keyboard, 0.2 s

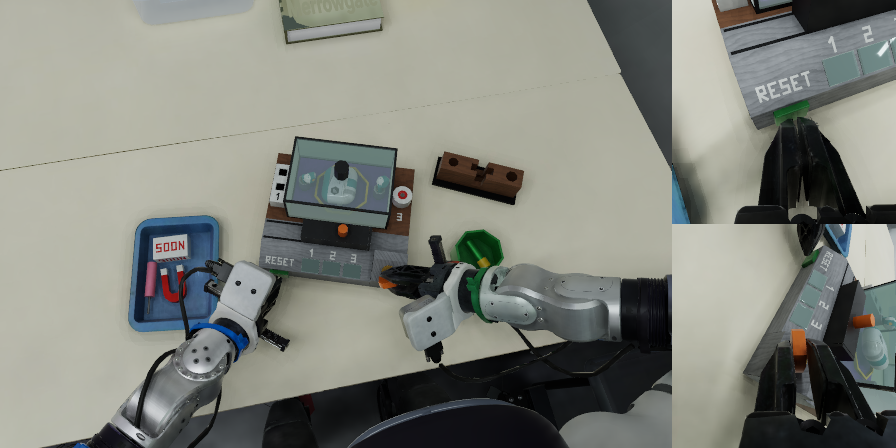R 69 626 157, -75 61 26, -31 -67 68, 8. L -82 664 163, 38 59 71, 88 1 -48, 0. Camera 686, 0 94 35, 100 0 0

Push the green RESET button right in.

R> x8
